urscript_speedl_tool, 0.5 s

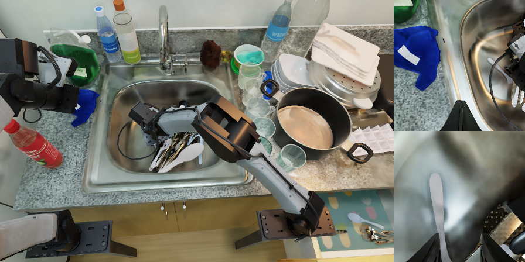R -124 831 442, -16 92 35, 90 -2 44, 34. L -310 536 392, 11 82 55, 98 -1 -18, 0. Camera 733, 3 87 49, 100 -4 0

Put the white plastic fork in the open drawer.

speedl(in_tool([-0.002, -0.003, 0.008, 0.01, 0.00, 0.01]), a=5) # right
rq_move(163) # right
speedl(in_tool([0.000, 0.000, 0.000, 0.00, 0.00, 0.00]), a=5) # left
rq_move(255) # left
